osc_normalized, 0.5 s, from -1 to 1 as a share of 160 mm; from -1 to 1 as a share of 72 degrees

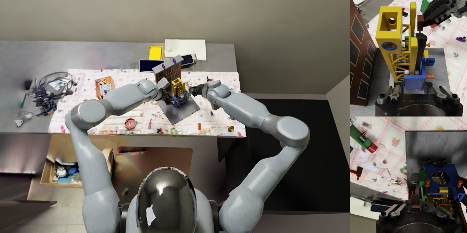R 678 -123 149, 57 36 -74, -52 86 2, 17. L 637 -20 85, 26 -43 -86, -85 -52 0, 38. Camera -1 -19 1221, 43 -1 -90, -2 -100 0

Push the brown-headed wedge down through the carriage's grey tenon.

[-0.002, 0.000, -0.047, 0.000, -0.001, 0.000, 1.00, 0.000, 0.000, 0.000, 0.000, 0.000, 0.000, 1.00]
